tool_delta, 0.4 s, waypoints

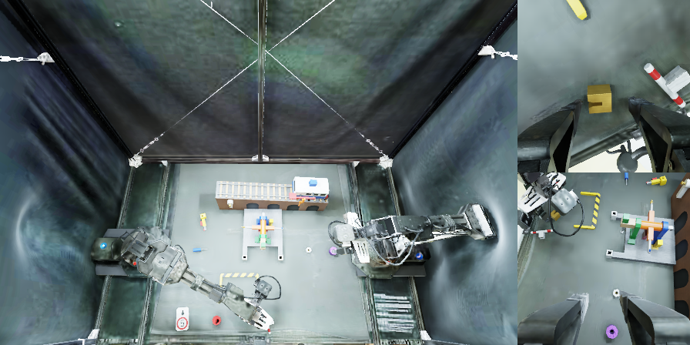R 243 943 200, -59 81 -6, -11 -1 99, 30. L -28 1203 -4, 2 100 -1, 87 -3 -49, 45. Camera 1228, 0 90 44, 100 0 0

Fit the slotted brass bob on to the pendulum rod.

R499500500500501500501 L500494506503500499501
